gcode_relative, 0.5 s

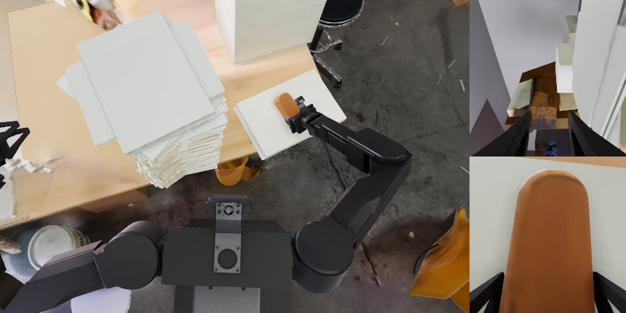R 550 -241 49, 57 40 -72, 58 -81 1, 76. L 256 481 565, 56 -83 0, 0 0 -100, 34. Camera 0 -14 1223, 30 1 -95, 3 -100 0

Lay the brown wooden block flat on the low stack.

T1 G91 G1 X-16.5 Y-9.5 Z47.8 A0.0 B-0.4 C-0.2 S99.4
T2 G91 G1 X0.0 Y0.0 Z0.0 A0.0 B0.0 C0.0 S35.1
